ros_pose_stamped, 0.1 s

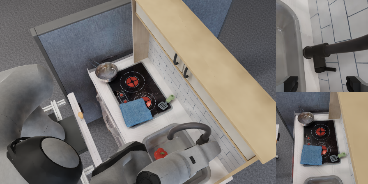R 457 -327 80, 80 8 -60, 61 -15 78, 66. Camera 163 -432 893, 24 44 -86, 88 -47 0
pose: {position: {x: 0.4575, y: -0.3271, z: 0.0803}, orientation: {x: 0.665, y: 0.598, z: 0.362, w: 0.263}}
gripper: {position: 0.0664}

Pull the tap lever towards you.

pose: {position: {x: 0.4633, y: -0.3259, z: 0.0760}, orientation: {x: 0.665, y: 0.599, z: 0.361, w: 0.263}}
gripper: {position: 0.0672}
